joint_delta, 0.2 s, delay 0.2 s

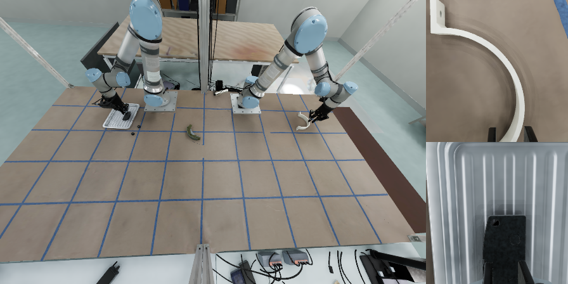R joints 10 -105 151 -136 -89 -77, 173 -606 45, 0 0 -100, -7 -100 0, 24. L joints -12 -108 -112 -50 89 -79, 241 863 67, 0 0 -100, 40 92 0, 26. Camera 866 9 805, -50 7 -86, 3 100 6

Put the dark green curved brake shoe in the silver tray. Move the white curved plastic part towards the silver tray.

R500500500500500500501 L510501498501500495501
